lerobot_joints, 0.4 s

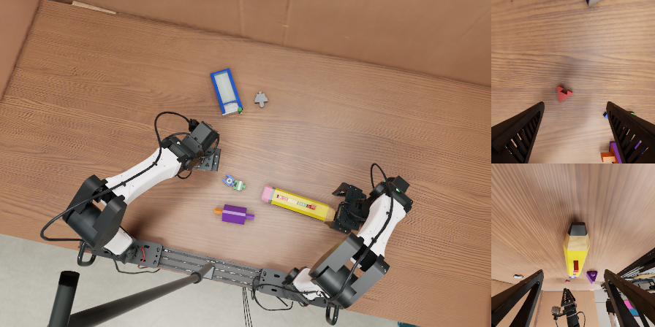R joints -31 99 62 -70 -26 61, 238 -310 87, 4 47 -88, -100 10 0, 85. L joints -29 98 59 -38 -6 -30, 312 97 65, 26 -4 -97, 3 -100 4, 84. Camera 55 -100 1172, 23 5 -97, 21 -98 0
{"right_j1.pos": -30.7, "right_j2.pos": 98.7, "right_j3.pos": 62.0, "right_j4.pos": -69.7, "right_j5.pos": -25.6, "right_j6.pos": 61.3, "right_grip.pos": 87, "left_j1.pos": -28.8, "left_j2.pos": 97.7, "left_j3.pos": 59.5, "left_j4.pos": -37.7, "left_j5.pos": -5.9, "left_j6.pos": -30.5, "left_grip.pos": 86}

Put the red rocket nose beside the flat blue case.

{"right_j1.pos": -30.7, "right_j2.pos": 98.7, "right_j3.pos": 62.0, "right_j4.pos": -69.7, "right_j5.pos": -25.6, "right_j6.pos": 61.3, "right_grip.pos": 87, "left_j1.pos": -28.1, "left_j2.pos": 97.6, "left_j3.pos": 57.0, "left_j4.pos": -37.0, "left_j5.pos": -8.6, "left_j6.pos": -31.2, "left_grip.pos": 87}
